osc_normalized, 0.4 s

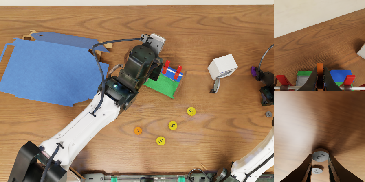R 297 -474 16, -22 -3 -97, 31 -95 -4, 23. L 405 -21 226, 78 -40 -49, -46 -89 0, 8. Camera 53 36 883, 32 0 -95, 0 -100 0

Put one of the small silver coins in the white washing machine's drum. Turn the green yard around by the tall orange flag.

[0.020, 0.052, 0.330, 0.023, -0.126, 0.000, 0.74, 0.002, 0.051, 0.081, 0.001, 0.003, -0.236, 1.00]
